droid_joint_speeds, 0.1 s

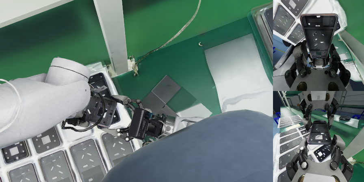R joints -99 -72 56 -98 -90 -15 -16, 317 54 168, 61 79 0, 79 -61 0, 81. L joints -27 -72 46 -102 -146 37 30, 356 102 177, 0 0 -100, 79 -62 0, 71. Camera 188 24 1068, 17 -7 -98, -38 -93 0

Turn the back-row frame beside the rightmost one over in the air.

[0.02, -0.03, -0.01, 0.02, 0.00, 0.00, 0.02, 0.66, 0.00, 0.00, 0.01, 0.00, -0.01, -0.01, 0.00, 0.17]
